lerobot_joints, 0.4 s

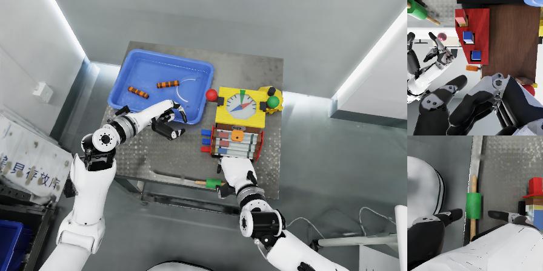R joints -48 -28 47 -124 50 57 69, 415 -46 63, -5 42 -91, 99 15 1, 35, tips -5 107 213, -5 160 205, -15 117 145, -33 120 143, -51 125 142. L joints -42 6 -6 -102 -45 41 -68, 527 75 133, 3 -97 -22, 100 3 -1, 20, tips 86 104 176, 87 155 180, 74 120 126, 90 120 117, 107 125 111. Camera 220 -48 799, 40 9 -91, 21 -98 0
{"right_j1.pos": -47.6, "right_j2.pos": -27.7, "right_j3.pos": 47.1, "right_j4.pos": -123.6, "right_j5.pos": 50.4, "right_j6.pos": 56.7, "right_j7.pos": 69.0, "right_grip.pos": 33, "right_thumb_x.pos": -4.9, "right_thumb_y.pos": 107.4, "right_thumb_z.pos": 213.2, "right_index_x.pos": -4.8, "right_index_y.pos": 160.0, "right_index_z.pos": 205.1, "right_middle_x.pos": -15.4, "right_middle_y.pos": 116.8, "right_middle_z.pos": 145.3, "right_ring_x.pos": -33.1, "right_ring_y.pos": 120.0, "right_ring_z.pos": 143.2, "right_little_x.pos": -50.7, "right_little_y.pos": 124.7, "right_little_z.pos": 142.5, "left_j1.pos": -42.4, "left_j2.pos": 6.3, "left_j3.pos": -5.6, "left_j4.pos": -101.7, "left_j5.pos": -44.9, "left_j6.pos": 41.2, "left_j7.pos": -68.3, "left_grip.pos": 19, "left_thumb_x.pos": 86.1, "left_thumb_y.pos": 104.5, "left_thumb_z.pos": 175.8, "left_index_x.pos": 86.9, "left_index_y.pos": 155.4, "left_index_z.pos": 180.5, "left_middle_x.pos": 74.2, "left_middle_y.pos": 119.9, "left_middle_z.pos": 126.0, "left_ring_x.pos": 89.7, "left_ring_y.pos": 120.5, "left_ring_z.pos": 117.1, "left_little_x.pos": 107.4, "left_little_y.pos": 124.6, "left_little_z.pos": 110.7}

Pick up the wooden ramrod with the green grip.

{"right_j1.pos": -43.3, "right_j2.pos": -25.7, "right_j3.pos": 44.9, "right_j4.pos": -122.3, "right_j5.pos": 53.3, "right_j6.pos": 53.5, "right_j7.pos": 68.9, "right_grip.pos": 40, "right_thumb_x.pos": -4.9, "right_thumb_y.pos": 108.1, "right_thumb_z.pos": 213.0, "right_index_x.pos": -4.8, "right_index_y.pos": 159.8, "right_index_z.pos": 205.0, "right_middle_x.pos": -15.4, "right_middle_y.pos": 116.8, "right_middle_z.pos": 145.3, "right_ring_x.pos": -33.1, "right_ring_y.pos": 120.0, "right_ring_z.pos": 143.2, "right_little_x.pos": -50.7, "right_little_y.pos": 124.7, "right_little_z.pos": 142.5, "left_j1.pos": -42.4, "left_j2.pos": 6.1, "left_j3.pos": -5.4, "left_j4.pos": -101.7, "left_j5.pos": -45.2, "left_j6.pos": 41.1, "left_j7.pos": -68.5, "left_grip.pos": 25, "left_thumb_x.pos": 86.0, "left_thumb_y.pos": 105.0, "left_thumb_z.pos": 175.6, "left_index_x.pos": 86.8, "left_index_y.pos": 155.0, "left_index_z.pos": 180.3, "left_middle_x.pos": 74.2, "left_middle_y.pos": 119.9, "left_middle_z.pos": 126.0, "left_ring_x.pos": 89.7, "left_ring_y.pos": 120.5, "left_ring_z.pos": 117.1, "left_little_x.pos": 107.3, "left_little_y.pos": 124.6, "left_little_z.pos": 110.7}
